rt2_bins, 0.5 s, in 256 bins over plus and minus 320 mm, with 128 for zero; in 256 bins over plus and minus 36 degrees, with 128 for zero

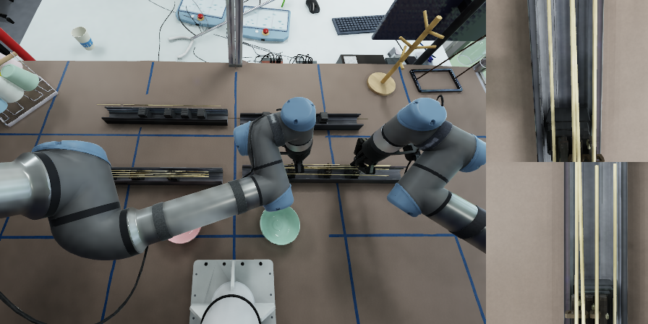R 432 -429 103, 0 0 -100, -100 1 0, 0. L 437 -226 102, 0 -24 -97, 100 -1 0, 0. Camera 164 -16 808, 37 -2 -93, -1 -100 2

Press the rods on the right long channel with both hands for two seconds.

0 127 127 138 128 128 128 138 127 129 138 128 128 128 138
